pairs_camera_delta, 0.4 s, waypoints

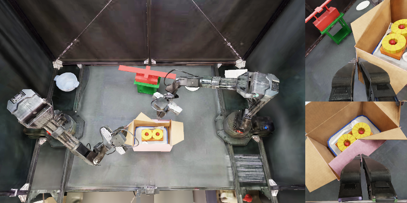R 30 82 937, -42 80 44, -79 -55 26, 0. L -129 127 927, 53 -52 67, 63 77 9, 2. Camera 1033, 1 -42 -91

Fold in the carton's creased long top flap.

R: position x=+0 y=+39 z=+7 rotation rx=+3.9 ry=+2.3 rz=+1.0 | L: position x=-1 y=-2 z=+1 rotation rx=-0.2 ry=-0.1 rz=-0.3 grip=-2
